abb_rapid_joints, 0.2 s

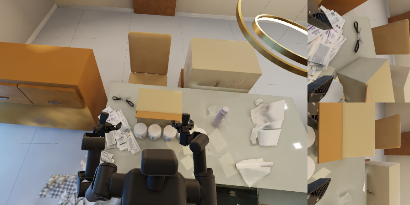R joints -12 -11 4 -132 -61 77 -55, 522 -166 221, 83 1 -56, 2 -100 0, 108. L joints 1 24 17 -136 8 77 -33, 483 324 195, 77 -24 -58, -30 -96 0, 108. Camera -138 15 1385, 56 3 -83, 9 -100 3
T_ROB_R: MoveAbsJ [-12.0,-11.4,4.2,-132.2,-60.9,76.7,-55.1], vmax, fine, tool0;
T_ROB_R: g_MoveTo 108.0;
T_ROB_L: MoveAbsJ [1.4,24.4,17.1,-136.1,8.2,76.7,-33.3], vmax, fine, tool0;
T_ROB_L: g_MoveTo 108.0;

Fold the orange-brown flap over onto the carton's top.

T_ROB_R: MoveAbsJ [-19.8,-7.1,0.5,-128.9,-65.9,83.9,-60.2], vmax, fine, tool0;
